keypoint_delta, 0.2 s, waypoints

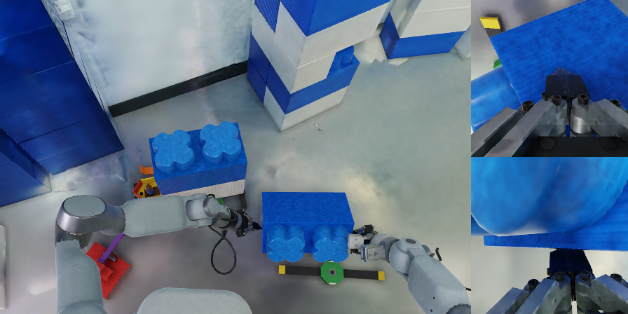R 423 1401 330, -23 86 45, -2 -47 88, 0. L 113 1417 343, 67 75 -1, -2 2 100, 0. Camera 1570, 2 92 40, 100 -2 0

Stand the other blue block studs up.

R441475507494511455493518458 L459487481504496468505488469
